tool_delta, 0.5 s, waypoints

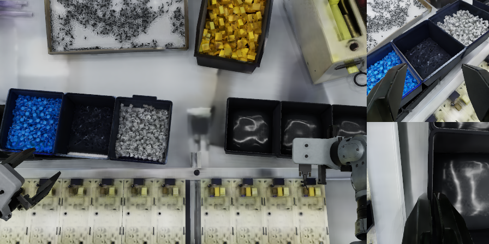R 252 833 134, -36 93 10, 8 -7 99, 3. L -259 683 96, 55 47 69, 72 14 -68, 57. Camera 886, -1 97 25, 100 1 0

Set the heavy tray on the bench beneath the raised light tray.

R556533376494501510497 L483516542455467546481
